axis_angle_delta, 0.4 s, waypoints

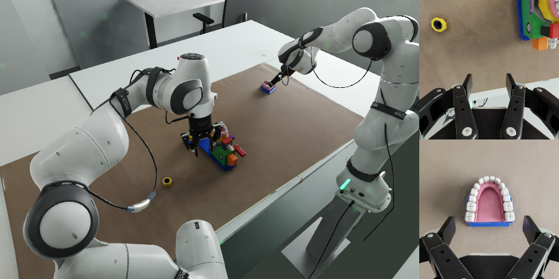R 640 -537 55, 48 13 -87, 25 -97 0, 87. L 333 173 201, -12 0 -99, -23 -97 3, 55. Camera -175 522 868, 57 -42 -70, -59 -81 0

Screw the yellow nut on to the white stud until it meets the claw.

right position: 0.0 0.0 0.0; rotation: -0.12 -0.30 0.95 0.1; gripper: 8.8
left position: 5.2 10.5 -9.8; rotation: -0.06 -0.49 -0.87 11.6; gripper: 5.6
